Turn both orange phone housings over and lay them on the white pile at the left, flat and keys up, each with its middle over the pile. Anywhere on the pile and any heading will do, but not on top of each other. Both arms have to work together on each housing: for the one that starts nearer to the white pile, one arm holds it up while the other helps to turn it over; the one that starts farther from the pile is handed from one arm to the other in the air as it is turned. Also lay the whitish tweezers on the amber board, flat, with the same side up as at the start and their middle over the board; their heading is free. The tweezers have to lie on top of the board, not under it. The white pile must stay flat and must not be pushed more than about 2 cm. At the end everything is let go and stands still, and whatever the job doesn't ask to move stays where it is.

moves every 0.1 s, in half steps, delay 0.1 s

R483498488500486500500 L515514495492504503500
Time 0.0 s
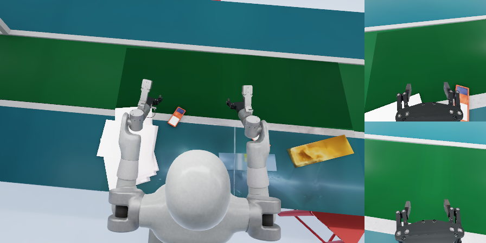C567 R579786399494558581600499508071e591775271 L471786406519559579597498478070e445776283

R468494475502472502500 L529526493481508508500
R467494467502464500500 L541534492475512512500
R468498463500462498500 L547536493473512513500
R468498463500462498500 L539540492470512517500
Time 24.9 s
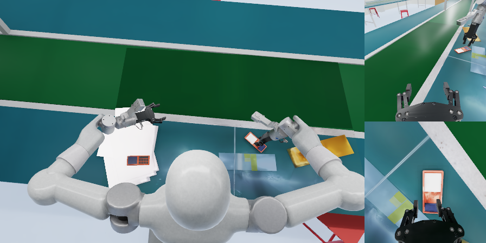C567 R610814351475596510568510573039e639707278 L485775377587531538540499408069e393723287

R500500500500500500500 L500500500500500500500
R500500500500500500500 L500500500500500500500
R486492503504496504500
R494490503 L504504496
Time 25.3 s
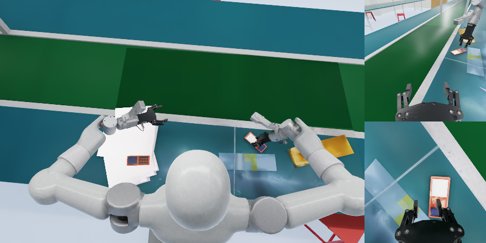C567 R606812349468594511565513575039e640707275 L487775375588530536538500407069e394724287

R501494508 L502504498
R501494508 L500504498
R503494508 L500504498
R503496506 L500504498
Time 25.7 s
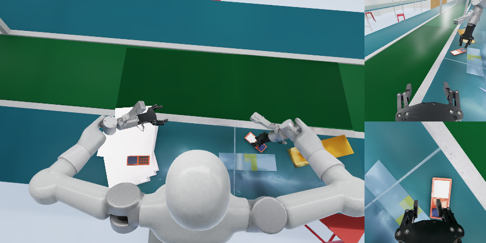C567 R605811349468594512564513575039e640707274 L487775375589529536538499407069e394724288

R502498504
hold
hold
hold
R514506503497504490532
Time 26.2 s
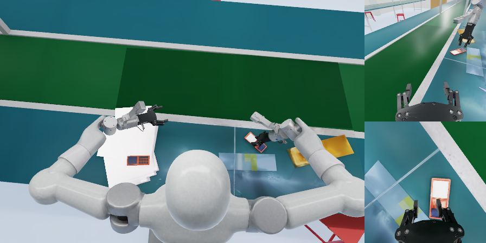C567 R605811350468594512565512575039e640706275 L487775375589529536538499407069e394724288

R526512505492506477532
R523514506488504475522
R518512506490504479505
R514510503494502483500
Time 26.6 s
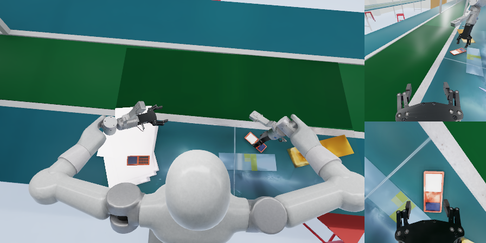C567 R611813351482598508569506572069e639706279 L487775375589529536538499407069e394724288

R510508501493502487500
R510510501493502487500
R510510501495502487500
R504508498495502491500
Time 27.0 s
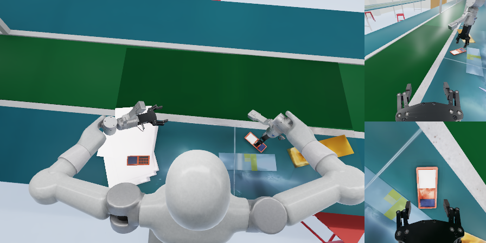C567 R614814352493600505571502570070e637706283 L487775375589529536538499407069e394724288

R506508499495502491500
R508508499495502489500
R504506498497502494500
R498504498
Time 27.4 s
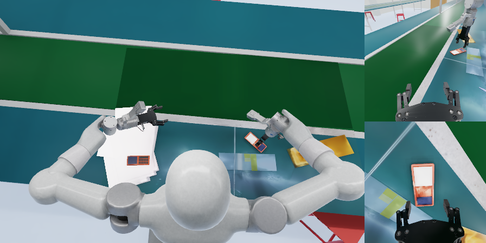C567 R616815352500600502573499569070e636706286 L487775375589529536538499407069e394724288

R498502498
R496502498
R496502498
R496502498
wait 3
R499520494498498500500
R497540490
R499548490496498500500
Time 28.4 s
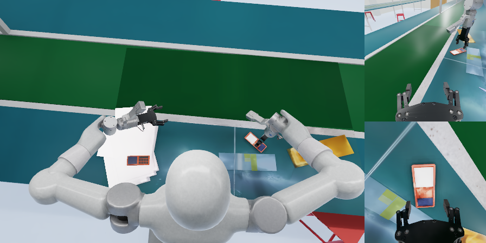C567 R615818351500600501572499569070e635707287 L487775375589529536538499407069e394724288

R501548492
R500540496
R500534496
R500522500
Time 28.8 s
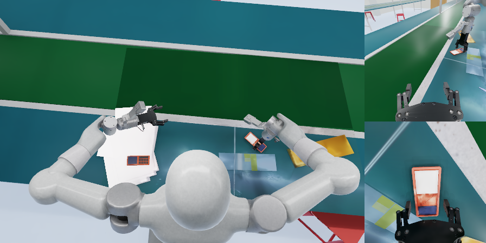C567 R615826350500600500572500570070e633710290 L487775375589529536538499407069e394724288

R500514498
R500506500
hold
R500500502500500502468
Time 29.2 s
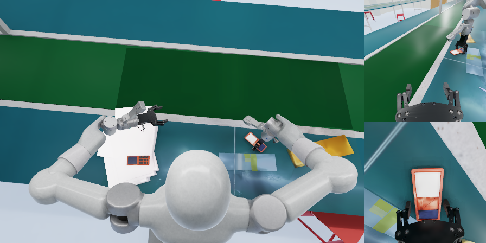C567 R615829350500600500572500570070e633711291 L487775375589529536538499407069e394724288

R500500502500500502468
R502500500500500500478
R500502500500500500486
R500502500500500500486
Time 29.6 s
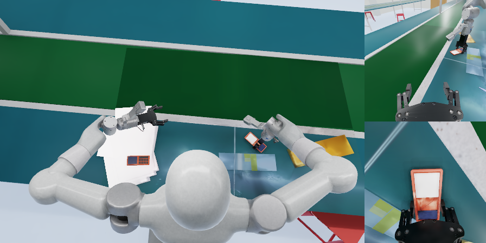C567 R615829350500600500572500570053e633711291 L487775375589529536538499407069e394724288

R500500500500500500486
R496478500501498506490 L507500493
R492458499505496511490 L513502487
R484442502510494519490 L518504480500506496500
R472436501513490527490 L521506476501510494500
R464440500515490528490 L525508474501510494500
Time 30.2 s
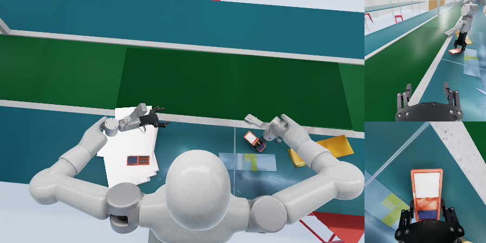C567 R611821350488599503568506573053e636708285 L490775372590527533535499406069e394724288

R458446498515492528490 L525506474501510494500
R450454497515490528490 L525506474501510494500
R448458499515490528490 L525506474503510494500
R442462496513490529490 L525508474503510494500
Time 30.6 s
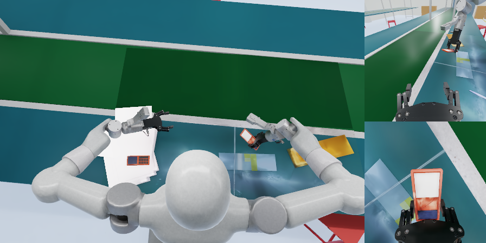C567 R601811349468594512560511579053e640706275 L495776366594523527528498404069e395727289

R440466496513490529490 L525508474501510494500
R438472494513490527490 L525506474501512494500
R439474490513490527490e504514478 L525506474501512494500
R437476490513490529490e504516482 L525506474501510494500
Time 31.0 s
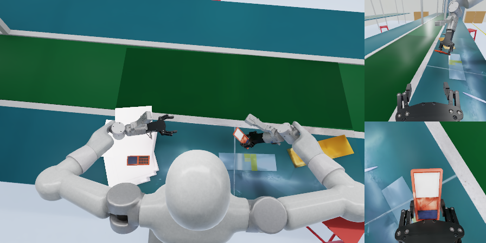C567 R588804349448583517550514585053e641707270 L500777361596518519520498402069e397729291

R437482488511490529490 L525506474501510492500
R435486485511490529490 L525506474501510492500
R433484489511490527490 L525508474501510494500
R433486489511488527490 L523508474501510494500
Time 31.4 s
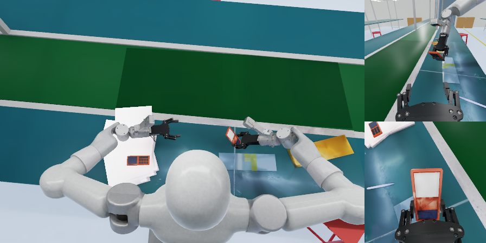C567 R574799347430568520541515590053e641710269 L505778356598512512513498401069e399732293

R431486489511488529490 L523506476501510494500
R433490489511488527490 L522506478503510494500
R433492489511488527490 L522504478503510494500
R433492489511488527490 L520506480500508496500
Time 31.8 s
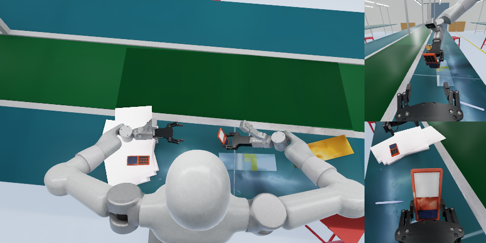C567 R560795346415550519529513595053e640713274 L510779351600508505505498400069e401735295

R433492489511488527490 L518506482500508496500
R431492491511490527490e483542532 L516504482500508496500
R431494489511488527490e481548532 L516504483500506496500
R433498485509488527490 L514504485500506496500e508518499
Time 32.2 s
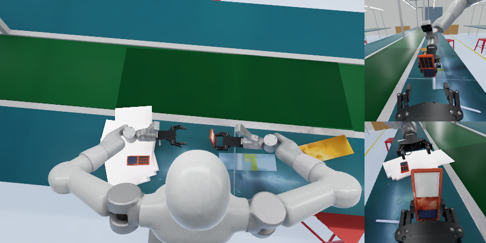C567 R546792344406530516519508598053e637719281 L514780347600504500500499400069e403738296

R441498488508490525490 L514504485500506496500
R463498492505494515490 L509502495
R470500495505496511490 L507500495502502498500
R470496499507496513490 L507500495
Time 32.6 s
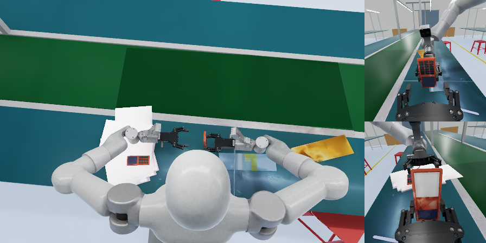C567 R536791342402515511512505599053e633726287 L516781345600502497497499400069e405740296

R470498497505496513490 L507500495500504498500
R474498495503496510490 L507500495
R480498498503496508490 L504500496
R482498498503496506490 L504500496
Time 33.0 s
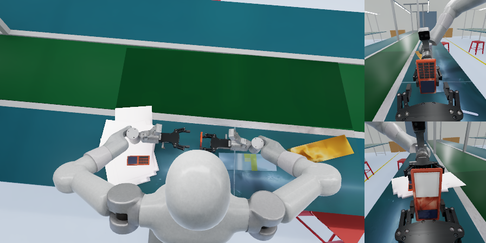C567 R531790342401507509509502600053e630730290 L517781343600501495495499400069e405741297

R484498498503498506490 L504500496502502500500
R486498499503498506490 L504500496
R486498499501498506490 L504500496500502498500
R488498501502498504490 L502500496
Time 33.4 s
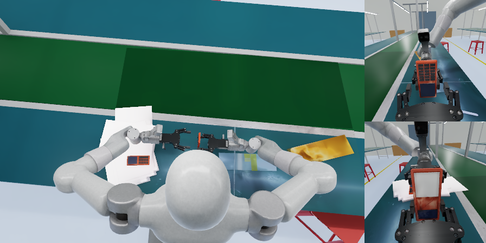C567 R528790342400502507507500600053e628732292 L518781343600501494494500400069e406742297

R492498499
hold
hold
hold
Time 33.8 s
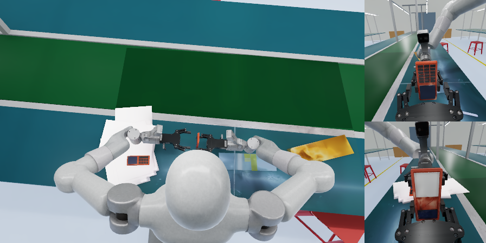C567 R526790341400501507507500600053e627733292 L518781342600500493493500400069e406742297

hold
L516500498
L531502495
L537500494
L535500495
L528498497
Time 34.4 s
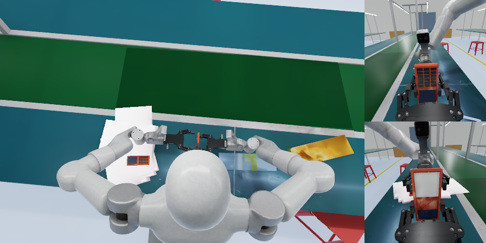C567 R526789341400501507507500600053e627733292 L523781342600500494494500400069e408744298

L522498496
L516498500
L512498499
L508498501
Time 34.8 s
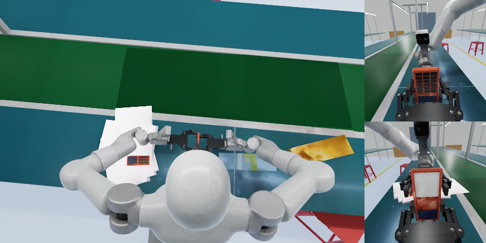C567 R526789341400501507507500600053e627733292 L527781341600500493493499400069e410745300

hold
L502500500500500498468
L500500500500500500468
L500500500500500500479
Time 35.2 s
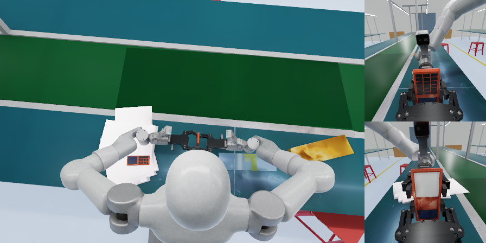C567 R526790341400501507507500600053e627733292 L528781341600499493493500400056e410745300

L500500500500500500486
L500500500500500500486
L500500500500500500486
R502500502500500500519
R502500502500500500519
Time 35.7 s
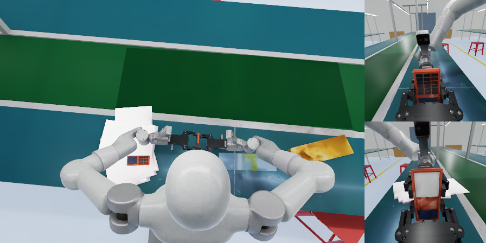C567 R526790341400501507507500600054e627733292 L528781341600500494494500400052e410745300

R515506495505494494515 L478502502501500506490
R525512490509490487500 L455502504503500512490
R527518489514486477500 L437506510504500524490
R522520484517482472500 L433508509503500532490
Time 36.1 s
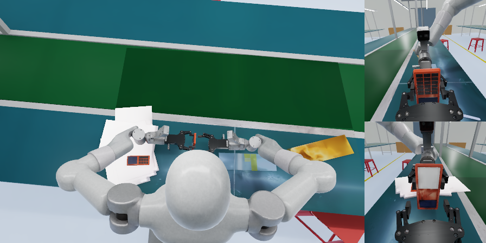C567 R529791340400507501501495600070e628731292 L522782341600507493493500400052e406741298

R516518483519480472500 L431508511505500535490
R514518483519480472500 L431512511504500537490
R510518481519480472500 L430514513502500536490
R508516481519480472500 L432516513503500534490e478470478
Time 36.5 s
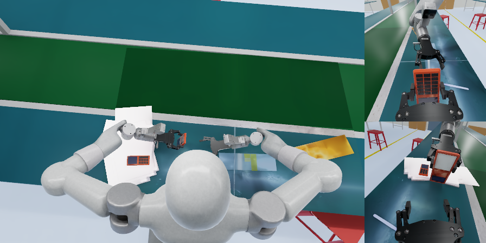C567 R532796335405529489484483597070e629726293 L508786343594533493493499400052e399731294

R506516479519480472500 L434518515505500535490e482476480
R504518478519480472500e506486497 L434520515505498535490
R502518478519480474500e504488498 L436520516505500535490
R500516478519480474500 L436522516505500535490
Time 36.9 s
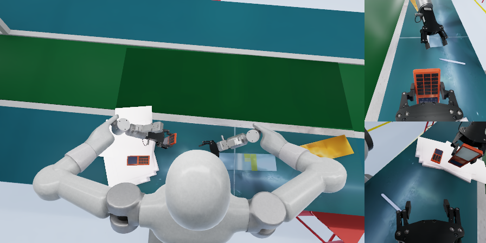C567 R534801330416550481465475590070e631721293 L494791346582557494493499400052e396725291

R500518476519480472500 L438524518505500535490
R498516478519478472500 L438526516502500536490
R496516476519478472500 L440528516502500536490
R497518474519478472500 L440528516505500535490
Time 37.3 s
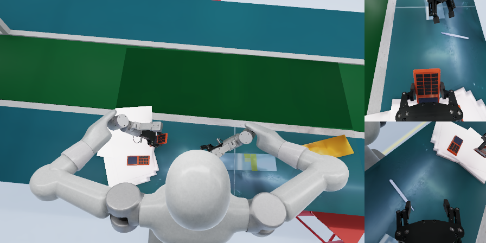C567 R534806326431569478447473580070e630718294 L480798349564577495493499400052e395722291

R497518474517478474500 L442530516505500535490
R495518473517478474500 L444532516503500534490
R495518473519478472470 L446532517503500534490
R495518471519478472470 L444534518503500534490
